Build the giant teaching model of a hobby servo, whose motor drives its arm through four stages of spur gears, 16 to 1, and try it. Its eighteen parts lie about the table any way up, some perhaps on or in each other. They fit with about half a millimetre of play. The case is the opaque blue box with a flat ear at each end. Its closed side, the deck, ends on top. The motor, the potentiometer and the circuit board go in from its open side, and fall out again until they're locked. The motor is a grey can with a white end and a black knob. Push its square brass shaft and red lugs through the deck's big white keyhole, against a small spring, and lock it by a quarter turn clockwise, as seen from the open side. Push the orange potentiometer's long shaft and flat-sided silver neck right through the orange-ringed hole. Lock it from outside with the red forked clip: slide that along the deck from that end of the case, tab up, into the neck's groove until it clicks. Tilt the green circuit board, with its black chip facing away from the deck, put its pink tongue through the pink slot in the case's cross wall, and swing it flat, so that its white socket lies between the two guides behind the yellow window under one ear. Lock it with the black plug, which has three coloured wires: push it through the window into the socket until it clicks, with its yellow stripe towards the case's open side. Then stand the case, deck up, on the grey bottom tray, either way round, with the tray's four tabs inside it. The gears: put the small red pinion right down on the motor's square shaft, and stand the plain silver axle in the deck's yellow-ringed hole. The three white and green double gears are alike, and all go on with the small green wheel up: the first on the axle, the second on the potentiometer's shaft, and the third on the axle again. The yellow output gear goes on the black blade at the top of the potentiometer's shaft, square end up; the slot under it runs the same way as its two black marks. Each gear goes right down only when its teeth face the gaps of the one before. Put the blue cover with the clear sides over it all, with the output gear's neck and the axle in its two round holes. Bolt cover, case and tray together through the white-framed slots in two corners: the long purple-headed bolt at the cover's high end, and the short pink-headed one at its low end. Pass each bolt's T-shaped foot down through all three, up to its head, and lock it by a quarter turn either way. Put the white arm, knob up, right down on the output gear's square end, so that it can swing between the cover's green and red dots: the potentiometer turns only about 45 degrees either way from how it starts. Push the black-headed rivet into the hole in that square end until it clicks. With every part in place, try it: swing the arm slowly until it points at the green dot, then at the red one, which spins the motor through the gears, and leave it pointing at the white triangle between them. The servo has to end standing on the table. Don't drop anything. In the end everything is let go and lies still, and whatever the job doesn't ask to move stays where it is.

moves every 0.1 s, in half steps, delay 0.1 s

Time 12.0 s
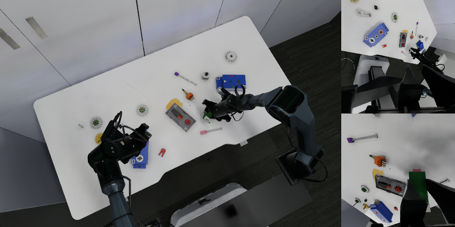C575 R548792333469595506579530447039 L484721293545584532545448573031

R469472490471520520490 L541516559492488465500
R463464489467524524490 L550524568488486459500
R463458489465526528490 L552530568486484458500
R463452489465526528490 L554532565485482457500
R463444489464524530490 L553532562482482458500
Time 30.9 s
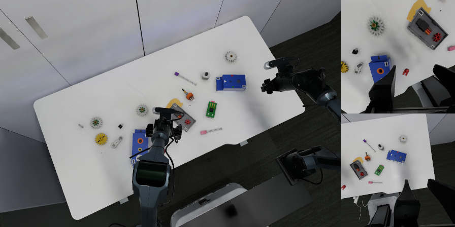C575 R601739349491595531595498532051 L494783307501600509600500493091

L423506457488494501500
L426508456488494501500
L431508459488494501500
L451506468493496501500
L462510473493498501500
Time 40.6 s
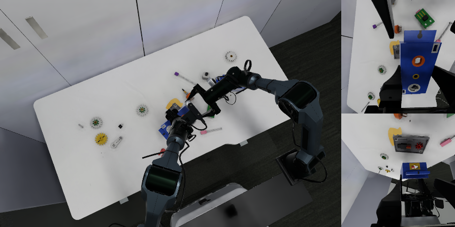C575 R527762329438571467567526430083 L513774320503593536566525429070

hold
hold
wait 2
R491510496
R486520491497500501500
R483524490
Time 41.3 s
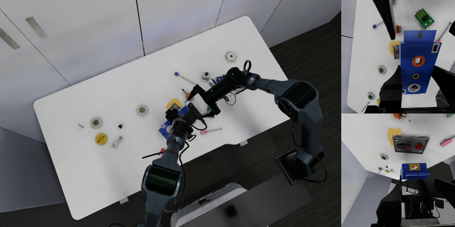C575 R527764328438571466567525430083 L513774320503593536566525429070

R484520492
R484514497
R483508499
R483508499
R482506500
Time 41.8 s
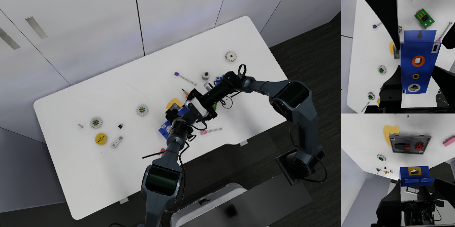C575 R525768326438571465567524430083 L513774320503593536566525429070

R482506500
R484504501
R488500503
R490496507
R492494507
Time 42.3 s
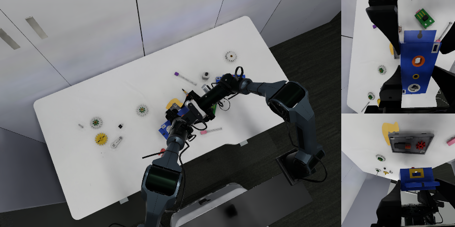C575 R523770325438571465567524430083 L513774320503593536566525429070

R492494507
R496494505
R496496503
hold
hold
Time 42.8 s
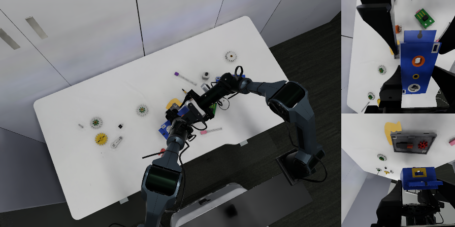C575 R522770326438570466567525430083 L513774320503593536566525429070

R501500498500500500471
R501500498500500500471
R501500498500500500483
R501500498500500500485
R501500498500500500485
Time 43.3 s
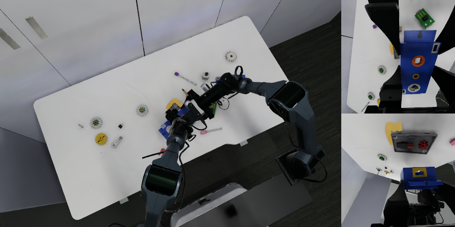C575 R522769326437570466567526430070 L513774320503593536566525429070

R500500500500500500485
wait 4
L501500498500500500514
L501500498500500500514
L501500498500500500510
hold
hold
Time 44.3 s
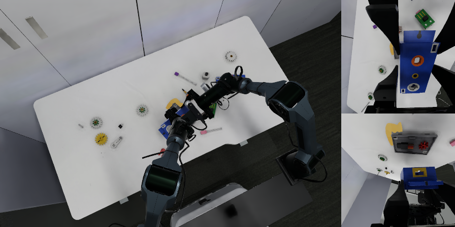C575 R522770326438571467566526430070 L513774320504593536566525429082

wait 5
L498482490
L498462481
L497450474
L496448467
L496470471495502502500
L498490477493502501500
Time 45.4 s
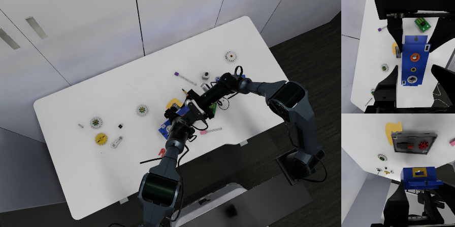C575 R522770326438570466567526430070 L513764319504592539567527430082

L500506482493502501500
L499510484493500501500
L498508486495500502500
L497508488495500502500
L498506490
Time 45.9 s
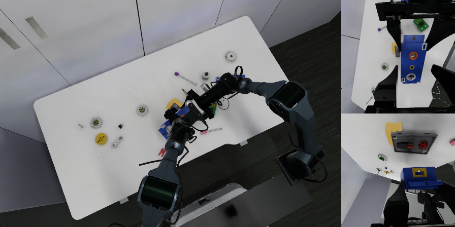C575 R522770326438570466567526430070 L513764317504593538566526429082

L499504493
L502502496
hold
hold
hold
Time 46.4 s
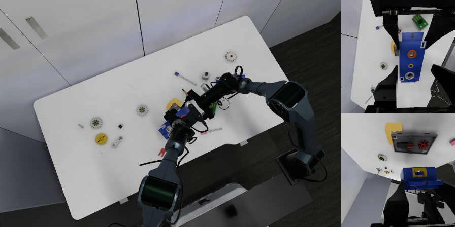C575 R522770326438570466567526430070 L513764316504593537566525429082

hold
R501500503507492508490 L492492498493494488478
R503500504517482515490 L484484497488490474478
R501500503523476522490 L473480496483488466489
R498502504525474523490 L464478501483486461500
R497502505525474523490 L461484499483486461500
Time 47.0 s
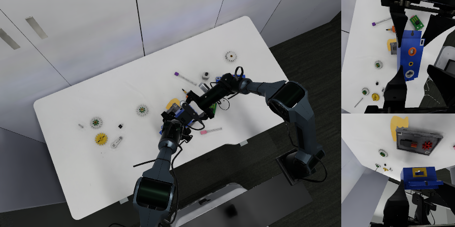C575 R522769325436568466571537440070 L511763314514595529572510432061

R496502503523476522490 L461488497485488462500
R498500504517482517490 L473492501489492473500
R498500504517484517490 L477498502490492473500
R498502504515484516490 L479504501488492474500
R496502503515484516490 L480508500488494474500
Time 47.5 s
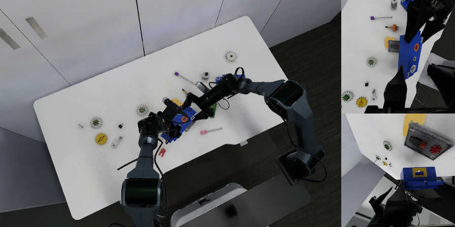C575 R521770325432564464573555460070 L504761313535591522578485439061

R496502503517484517490 L484512501487492472500
R496500505519482520490 L489516504486490469500
R496498505517484517490 L494514504488492474500
R496498505517482519490 L496510503492496483500
R494498504519478520490 L496504503497498492500
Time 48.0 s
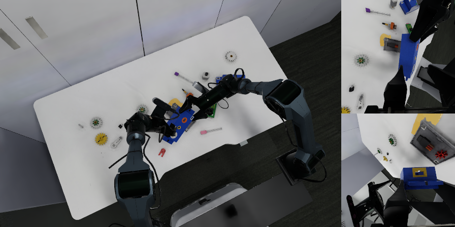C575 R520771324430561462571566476070 L502763313549586516578466447061

R493496506524474524490 L498502504
R492496507526474525490 L496504505
R492494507527474526490 L496504505
R492494507527474528490 L496502503
R492494507527474528490
